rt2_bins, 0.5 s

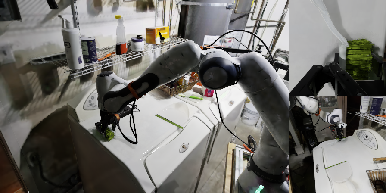R 719 78 22, 0 0 -100, 33 94 0, 51. Camera 255 665 673, 36 -79 -50, -90 -43 4

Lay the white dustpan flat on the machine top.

0 117 111 177 127 127 117 57
